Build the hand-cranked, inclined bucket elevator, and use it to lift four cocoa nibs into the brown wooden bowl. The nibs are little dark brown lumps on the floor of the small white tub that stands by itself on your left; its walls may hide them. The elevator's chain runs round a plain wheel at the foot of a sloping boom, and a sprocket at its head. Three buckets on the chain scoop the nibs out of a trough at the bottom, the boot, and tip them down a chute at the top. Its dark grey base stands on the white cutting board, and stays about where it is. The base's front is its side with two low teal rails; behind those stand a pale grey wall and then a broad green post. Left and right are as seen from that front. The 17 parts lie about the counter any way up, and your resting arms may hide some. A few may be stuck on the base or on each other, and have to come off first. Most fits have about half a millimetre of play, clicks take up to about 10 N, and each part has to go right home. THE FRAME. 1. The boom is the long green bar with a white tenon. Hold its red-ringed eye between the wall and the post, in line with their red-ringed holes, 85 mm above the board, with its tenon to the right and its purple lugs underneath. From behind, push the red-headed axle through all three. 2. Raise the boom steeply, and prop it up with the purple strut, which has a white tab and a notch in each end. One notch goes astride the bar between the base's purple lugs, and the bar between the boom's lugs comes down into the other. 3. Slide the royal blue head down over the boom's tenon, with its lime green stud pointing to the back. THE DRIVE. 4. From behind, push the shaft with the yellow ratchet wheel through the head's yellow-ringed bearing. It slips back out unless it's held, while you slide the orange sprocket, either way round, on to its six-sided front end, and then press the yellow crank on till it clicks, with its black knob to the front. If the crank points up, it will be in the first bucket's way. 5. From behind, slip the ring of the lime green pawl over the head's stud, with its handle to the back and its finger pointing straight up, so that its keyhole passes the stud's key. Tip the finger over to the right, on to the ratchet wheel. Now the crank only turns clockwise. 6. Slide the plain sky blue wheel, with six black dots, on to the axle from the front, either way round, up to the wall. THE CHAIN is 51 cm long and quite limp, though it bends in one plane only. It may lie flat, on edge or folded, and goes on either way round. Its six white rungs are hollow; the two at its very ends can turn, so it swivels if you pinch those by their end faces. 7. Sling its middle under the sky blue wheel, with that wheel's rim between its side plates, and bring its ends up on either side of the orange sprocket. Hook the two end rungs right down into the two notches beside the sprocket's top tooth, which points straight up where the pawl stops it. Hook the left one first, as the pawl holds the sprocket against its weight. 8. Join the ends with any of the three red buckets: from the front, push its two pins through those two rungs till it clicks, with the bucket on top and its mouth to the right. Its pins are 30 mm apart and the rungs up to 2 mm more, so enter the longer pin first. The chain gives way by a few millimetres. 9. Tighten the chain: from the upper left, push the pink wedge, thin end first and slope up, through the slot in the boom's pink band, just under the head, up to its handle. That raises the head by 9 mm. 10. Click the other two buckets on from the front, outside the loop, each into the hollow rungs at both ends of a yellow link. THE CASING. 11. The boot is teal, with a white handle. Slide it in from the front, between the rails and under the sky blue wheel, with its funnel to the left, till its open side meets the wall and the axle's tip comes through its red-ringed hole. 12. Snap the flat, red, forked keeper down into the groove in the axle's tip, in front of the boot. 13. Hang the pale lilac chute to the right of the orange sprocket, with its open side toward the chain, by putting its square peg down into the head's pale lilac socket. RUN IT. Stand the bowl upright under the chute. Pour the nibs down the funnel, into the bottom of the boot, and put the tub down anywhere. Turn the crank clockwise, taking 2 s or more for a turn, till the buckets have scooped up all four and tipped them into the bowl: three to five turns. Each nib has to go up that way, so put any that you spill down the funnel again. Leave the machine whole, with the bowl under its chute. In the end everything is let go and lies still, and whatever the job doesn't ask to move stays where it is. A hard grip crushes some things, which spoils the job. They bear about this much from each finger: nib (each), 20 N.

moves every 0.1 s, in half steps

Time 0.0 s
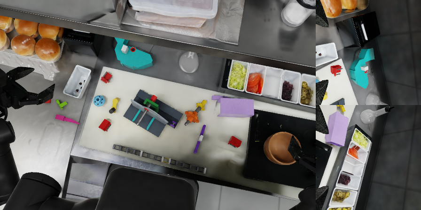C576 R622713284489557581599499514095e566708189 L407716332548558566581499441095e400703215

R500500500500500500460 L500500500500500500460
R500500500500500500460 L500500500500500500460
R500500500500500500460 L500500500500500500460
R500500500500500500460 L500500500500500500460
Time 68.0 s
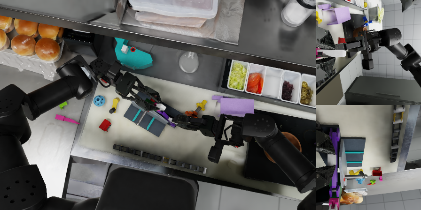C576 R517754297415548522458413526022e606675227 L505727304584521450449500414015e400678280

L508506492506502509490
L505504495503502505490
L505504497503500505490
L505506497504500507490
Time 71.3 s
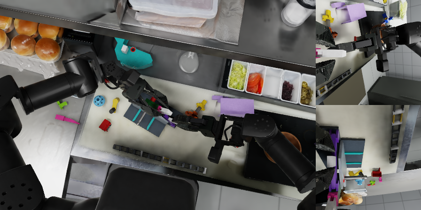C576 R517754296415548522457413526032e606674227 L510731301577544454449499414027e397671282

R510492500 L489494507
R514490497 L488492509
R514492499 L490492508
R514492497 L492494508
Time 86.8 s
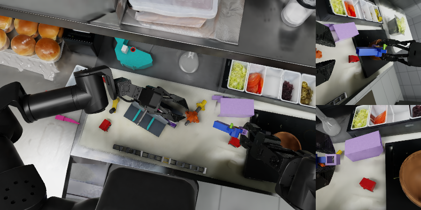C576 R577731284483587546475541412022e615606209 L531725297583553481463526411027e397675279

L637522433521486491500e581564507
L623496438522486489500e578556501
L595484448518488488500e565544496
L560482464512494491500e542528495
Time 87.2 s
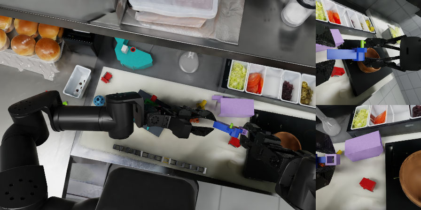C576 R577731284483587546475541412022e615606209 L553724288588548497475541412027e411685280

L521496483e516512497
L505500495
hold
hold
hold
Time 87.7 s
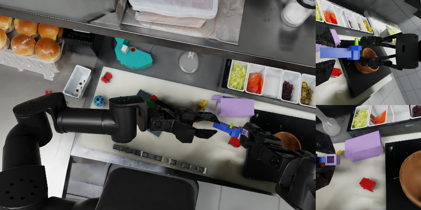C576 R577731284483587546475541412022e615606209 L555724286588547498475543413027e413687280

L512508499498500500511
L522512499498500500511
L524512497500500500509
L520512498
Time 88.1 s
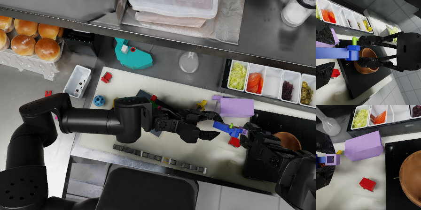C576 R577731284483587546475541412022e615606209 L559725286588547498475542413037e416688280

L516510498
L512508499
L510506500
L510506500
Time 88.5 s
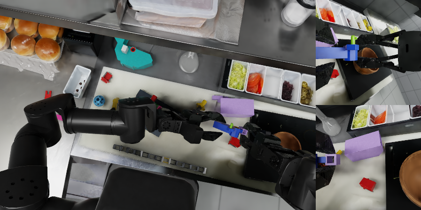C576 R577731284483587546475541412022e615606209 L561727286588548498475542413037e419689280

L510506500
L508504500
L506504501
L506504501
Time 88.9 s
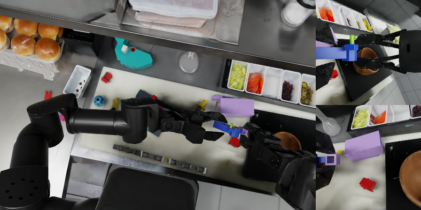C576 R577731284483587546475541412022e615606209 L563728286588548498475542413037e420689280

L504502499500500498472
L502500500500500498472
L500502500500500500478
L498502500500500500488
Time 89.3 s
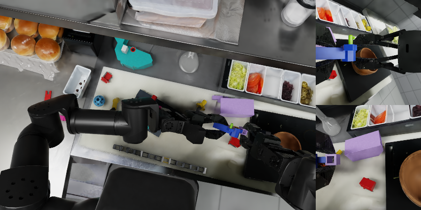C576 R577731284483587546475541412022e615606209 L564727286588547498476542413023e421689280

L498502502500500500488
L498502500500500500488
hold
hold
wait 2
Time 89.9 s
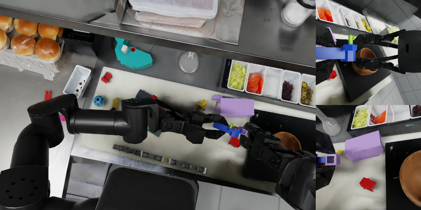C576 R577731284483587546475541412022e615606209 L564727286589546498476542413023e421689280

R500500500500500500514
R500500500500500500513
R500500500500500500511
R500500500500500500505 L504496499
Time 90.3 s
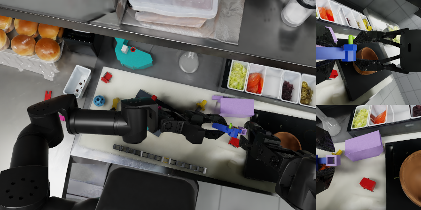C576 R577731284483587546475541412033e615606209 L563728286588547498476542413023e420689279

L504496499
L502496500
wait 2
R501490494
R504480489
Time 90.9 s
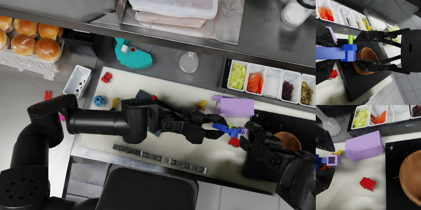C576 R577730283483587546475541412034e615605208 L563728286588547498476542413023e420689279

R505474487
R507472486
R507472486
R507472486
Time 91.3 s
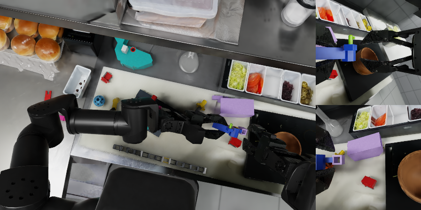C576 R578724281483587546475541412034e612599205 L563728286588547498476542413023e420689280

R506476489
R505486493
R502496498
hold
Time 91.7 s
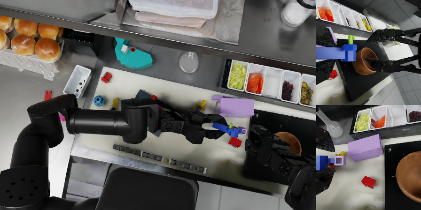C576 R579722280483587546475541412034e610596204 L563728286588547498476542413023e420689280

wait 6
R510496516500506502500e502504502
R529486559501518506500e508514510
R549470610505532513500e516528517
R553452636511538522500e520536518
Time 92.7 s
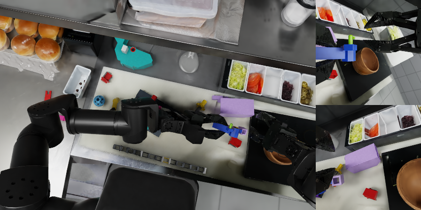C576 R585718294485586549458540418034e612599205 L563728286588547498476542413023e420689280

R545444629512536526500e518536515
R528456590508524519500e512526510
R513478540506510507500e505512505
R504496507
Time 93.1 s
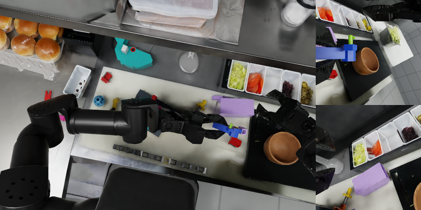C576 R590711308484581556443538427034e614603207 L563728286588547498476542413023e420689280

hold
hold
hold
R473502500497492507500e502506502
R409506485492474520500e510522506
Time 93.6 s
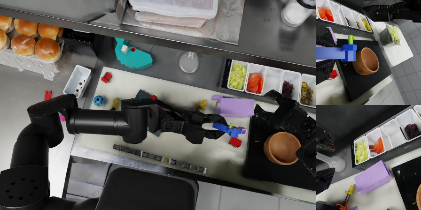C576 R585711308477582553445535424034e615604207 L563728286588547498476542413023e420689280

R346504462488452531500e516538507
R322496437487442536500e518548506
R349490427488446531500e517546502
R406490445492462520500e511532502
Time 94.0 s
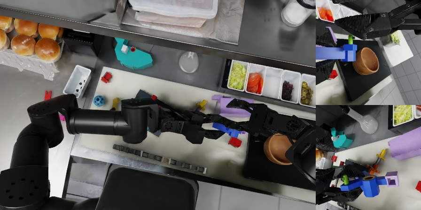C576 R555710296444577532472518406034e617611208 L563728286588547498476542413023e420689280

R464498477495484507500e504516501
R493502495
hold
hold
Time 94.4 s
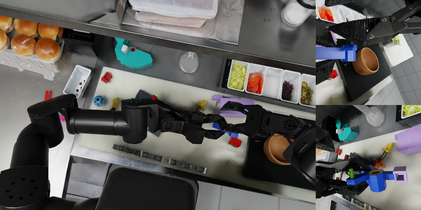C576 R552710294441576529475517405034e618613209 L563728286588547498476542413023e420689280

hold
L495506497497502503490e498498502
L481516490487508505490e488494503
L462526488475514506490e474488504
L439528493466518505490e462482504
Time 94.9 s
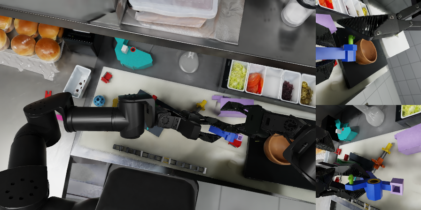C576 R552710294441576528475517405034e618613209 L558730281586547483467529410023e417688280

L422514501462520502490e454476504
L409492516460520497490e449472503
L403468532461518492490e447470501
L400452549468512487490e449470499
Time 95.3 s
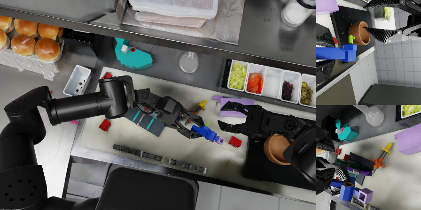C576 R552710294441576528475517405034e618613209 L540725282583534457452505412023e408683280

L402440559476508483490e452470498
L409444559484506483490e460474497
L428454553491502486490e471480498
L454474535494500491490e483488498
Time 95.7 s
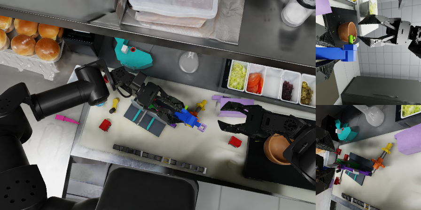C576 R552710294442576528475517405034e618613209 L524714292584519450449501414023e401678280

L481494516e494496499
L495502505
hold
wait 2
L497506503
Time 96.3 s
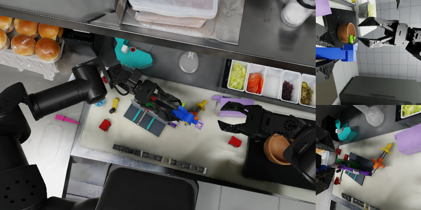C576 R552710294442576528475517405034e618613209 L523713293585518450449501414023e400677280

L493508506
L493510504
L494512501
L494512501
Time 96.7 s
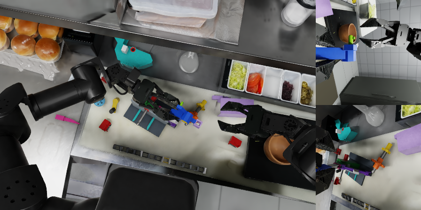C576 R552710294442576528475517405034e618613209 L522715294585518450449501414023e400678280

L494512501
L496510501
L498506500
hold
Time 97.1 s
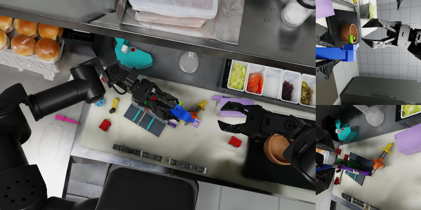C576 R552710294442576528475517405034e618613209 L521716294585518450449501414023e400678279

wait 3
L500504500
L498506500
L494508501
L493512504
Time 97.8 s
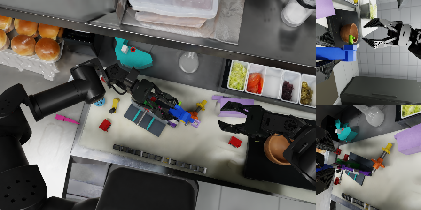C576 R552710294442576528475517405034e618613209 L520717295585518450449501414023e400678279

L495508503
L497508503
L495508503
L495508503
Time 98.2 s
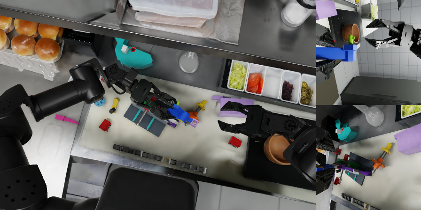C576 R552710294442576528475517405034e618613209 L519718295585518450449501414023e400679279

L495508503
L495508503
L495510503
L496506501
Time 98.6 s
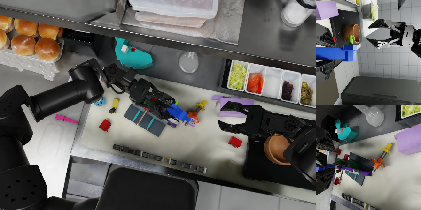C576 R552710294442576528475517405034e618613209 L518720296585518450449501414023e401679279

hold
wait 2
L493510504
L487518507
L484524510
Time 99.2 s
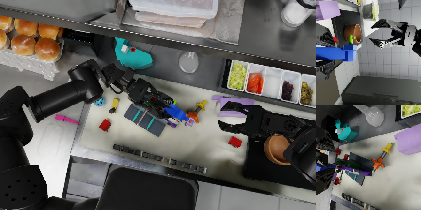C576 R552710294442576528475517405034e618613209 L516722297585518450449501414023e401680278

L486522509
L491516506
L493512506
L493512504
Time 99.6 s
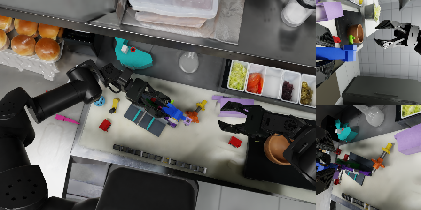C576 R552710294442576528475517405034e618613209 L514725298585518450449501414023e402681278

L491514506
L493510504
L495508503
L497508503
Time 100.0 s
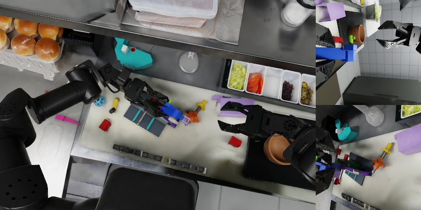C576 R552710294442576528475517405034e618613209 L513727299585518450449501414023e402682278

L495510503
L495510503500498502490
L497508503
L496504501
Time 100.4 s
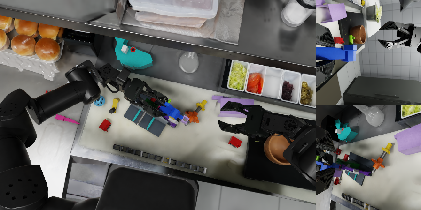C576 R552710294442576528475517405034e618613209 L513728299585518450449501414023e402682278

L496504501
L498504500
L498504500
L498504500
L498504500
L498504500
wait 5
L498502500500500500514
L498502500500500500513
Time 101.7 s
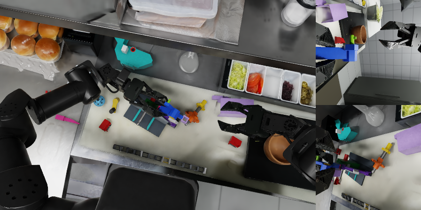C576 R552710294442576528475517405034e618613209 L512729299585519451450500414027e402682278

L500498500500500500511
L504492499502500498505
L504492499
L502494500
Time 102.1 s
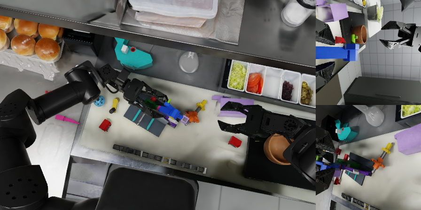C576 R552710294442576528475517405034e618613209 L512729299585519451450501414035e402682277

hold
hold
L480494513
L459490526
L449484511491492506500
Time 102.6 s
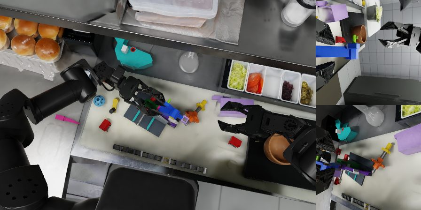C576 R552710294442576528475517405034e618613209 L507727301585518451450499413035e399680277

L454478486482486512500
L467476454477486517500
L482476436476486520500
L492476436475486518500
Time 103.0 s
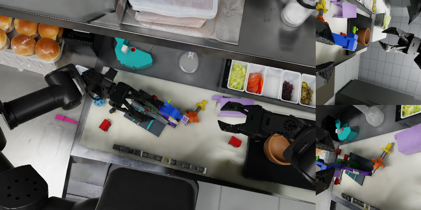C576 R552710294442576528475517405034e618613209 L502722295588522459463480409035e386671271

L496480446475484518500
L503482456473484518500
L508484463473484518500
L514484470475484518500
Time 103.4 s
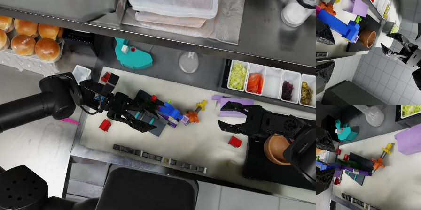C576 R552710294442576528475517405034e618613209 L503719287590526466479458412035e379664268

L514484472475484518500
L516484478478484519500
L519484484478484519500
L521482485477484517500
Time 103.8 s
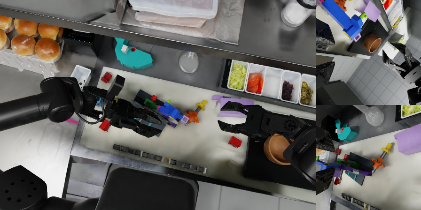C576 R552710294442576528475517405034e618613209 L506717283590533472497441420035e377661267

L522484487477484517500
L522486487477484517500
L524486489475484518500
L524486489475484518500
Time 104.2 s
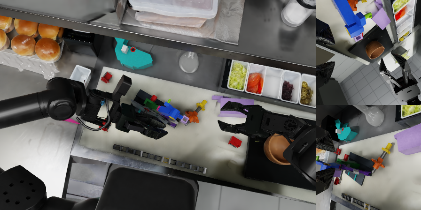C576 R552710294442576528475517405034e618613209 L511715281588541478517428433035e378661270

L525484490477484517500
L526486488477484517500
L526486488477484517500
L524486489479486515500
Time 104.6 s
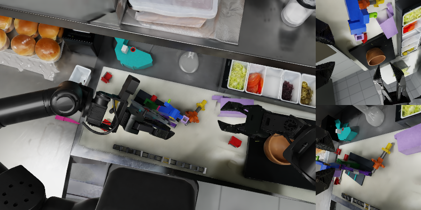C576 R552710294442576528475517405034e618613209 L515713280585549481535421450035e381662273

L520488489482488512500
L517492492486490509500
L511496493491496506500
L509496494493496504500
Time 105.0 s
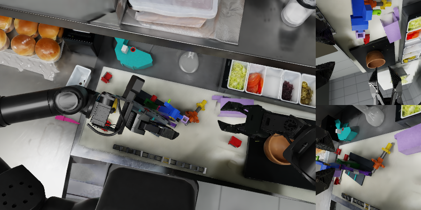C576 R552710294442576528475517405034e618613209 L518711279583553481543419460035e383663275

L507496496493494506500
L509496494491494506500
L510496492491494506500
L511496493491494506500
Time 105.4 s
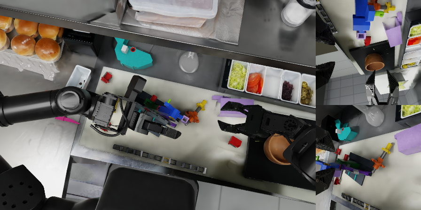C576 R552710294442576528475517405034e618613209 L519711278581556482549419467035e384663275

L508496492493496504500
L505498497
hold
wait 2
R496496501499504504500e505510493
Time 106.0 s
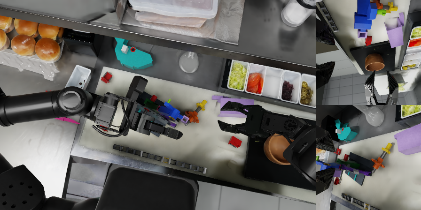C576 R552710294441576529475516405034e618615208 L520711277581556482550419470035e385664276

R484488503498512517500e510530479
R468476505493524534500e517556464
R459466507488532548500e518584451
R450452507484536559500e513606440
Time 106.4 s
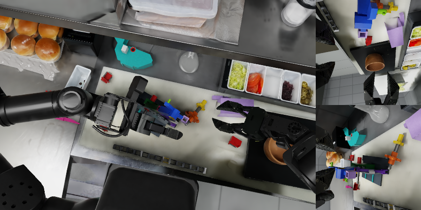C576 R546705295430561535456501410034e621626201 L520711277581556482550419470035e385664276

R446438508482536567500e504620434
R448426507483532573500e493626432
R461428500480530576500e478626429
R464416504485524573500e469618441
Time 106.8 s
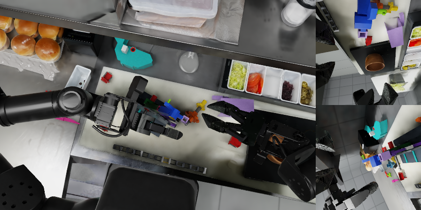C576 R536691296416527546446463424034e619649188 L520711277581556482550419470035e385664276

R479418505491518559500e464596451
R486436501494512546500e467574462
R494458499496508530500e478546476
R498482498499504513500e490518490
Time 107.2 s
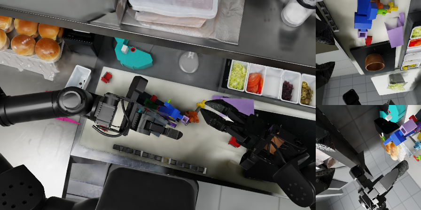C576 R534680296415506552453445430034e614662181 L520711277581556482550419470035e385664276

R500496500
hold
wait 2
R501500506e500500502
R509506521497508503500e499506504
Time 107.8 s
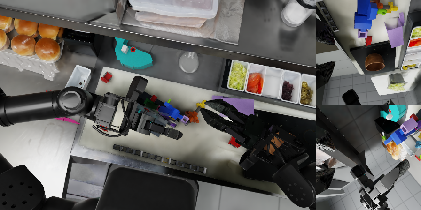C576 R534680297416505554453444431034e613663181 L520711277581556482550419470035e385664276

R521512538493516506500e497512507
R531520555487522507500e494520511
R538532569484528510500e494528518
R542542579480532511500e491532525
